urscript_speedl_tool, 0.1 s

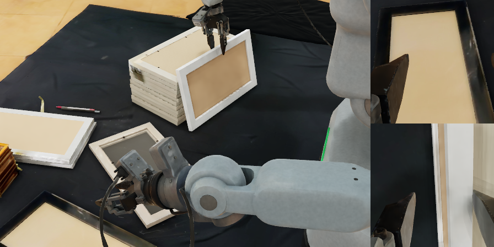R 107 690 1310, 14 98 -14, -74 20 64, 41. L -156 661 638, -69 55 46, 58 4 82, 57. Camera 893, 0 60 80, 100 0 0

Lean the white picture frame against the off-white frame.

speedl(in_tool([0.005, 0.000, -0.057, 0.00, 0.00, 0.00]), a=5) # right
rq_move(150) # right
speedl(in_tool([0.000, 0.000, 0.000, 0.00, 0.00, 0.00]), a=5) # left
rq_move(115) # left
